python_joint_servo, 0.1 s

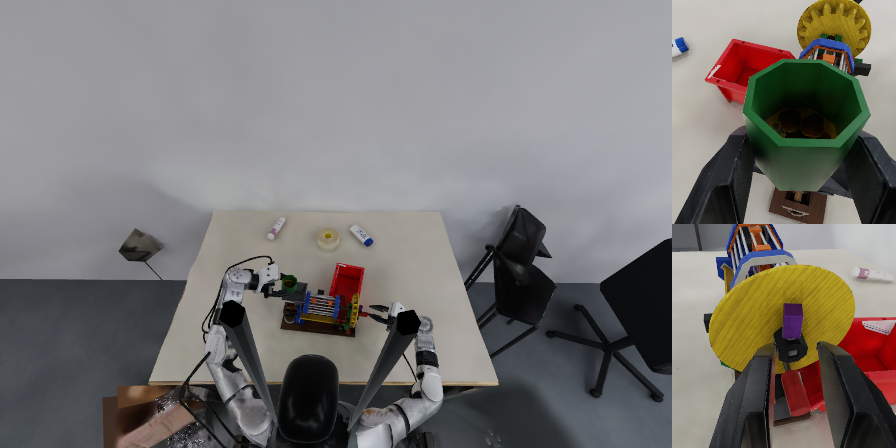R joints -52 -63 36 35 64 -13 75, 339 -151 171, 31 94 -16, 95 -30 9, 21. L joints -101 64 -56 42 -45 22 -84, 365 122 269, 22 -80 -55, -97 -20 -10, 46. Camera -49 -47 1061, 65 3 -76, 6 -100 1
right.servo_j([-0.906, -1.097, 0.624, 0.615, 1.124, -0.224, 1.307])
right.gripper.move(0.021)
left.servo_j([-1.761, 1.112, -0.981, 0.730, -0.781, 0.385, -1.461])
left.gripper.move(0.046)

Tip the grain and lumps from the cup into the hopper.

right.gripper.move(0.020)
left.servo_j([-1.757, 1.115, -0.979, 0.721, -0.785, 0.387, -1.454])
left.gripper.move(0.001)
